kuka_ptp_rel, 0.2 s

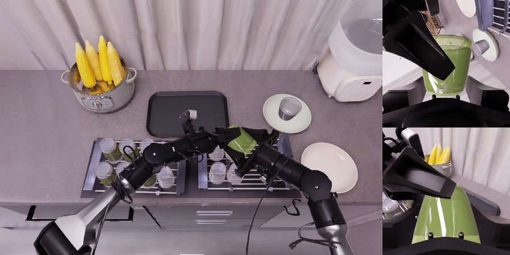R joints 5 66 -59 65 41 109, 317 -131 274, 68 67 -30, 70 -71 0, 71. L joints -41 98 -86 -78 25 19, 333 -113 283, 41 -89 -19, 36 35 -87, 62. Camera 10 -11 859, 51 1 -86, -1 -100 -1

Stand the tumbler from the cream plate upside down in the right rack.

R: GRIP(59.8)
L: PTP_REL {A1 -0.03, A2 -0.01, A3 0.03, A4 -0.03, A5 -0.04, A6 0.17}
L: GRIP(45.4)
